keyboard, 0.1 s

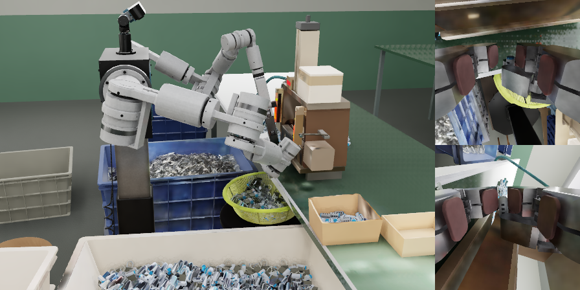R 207 690 1905, 7 14 99, -25 -96 15, 18. L 240 679 1899, 25 96 -14, -6 -13 -99, 40. Camera 769, 0 34 94, 100 0 0

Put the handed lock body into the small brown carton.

R> x1 L> a2 r5 w2 x3
